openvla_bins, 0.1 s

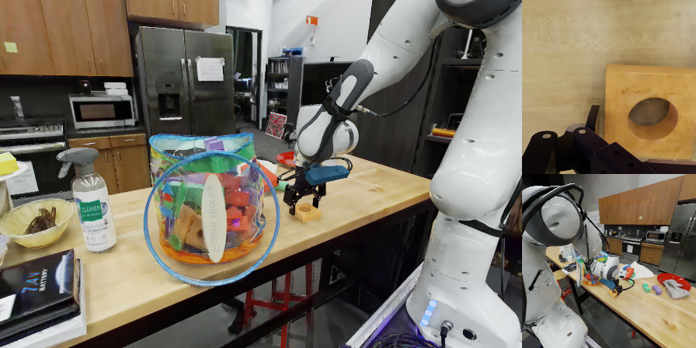R 139 123 908, -2 94 35, -88 15 -46, 88. Camera 436, 2 -94 -34

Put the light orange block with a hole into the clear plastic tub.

128 128 128 128 128 128 255
